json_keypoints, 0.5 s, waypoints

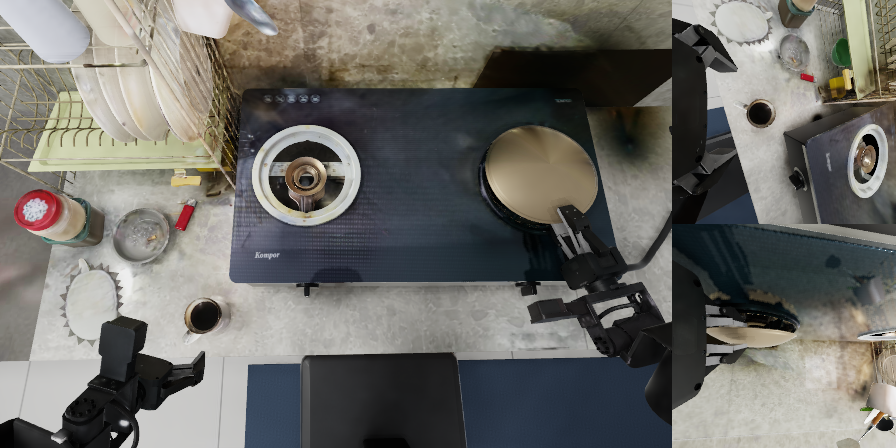R 391 -251 207, 96 20 -18, 18 4 98, 27. L 188 441 149, 48 -13 -87, -26 -97 0, 107. Camera 210 158 826, 28 -1 -96, -2 -100 0
{"right": {"points": [275.5, -274.0, 228.6, 387.0, -251.4, 183.8, 395.3, -249.6, 230.0]}, "left": {"points": [130.3, 455.9, 253.1, 172.1, 379.3, 149.1, 204.5, 501.7, 149.2]}}

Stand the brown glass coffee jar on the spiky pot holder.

{"right": {"points": [218.2, -285.5, 246.8, 327.9, -264.0, 197.6, 338.0, -261.8, 242.4]}, "left": {"points": [130.3, 455.8, 253.2, 171.9, 379.2, 149.2, 204.5, 501.5, 149.2]}}
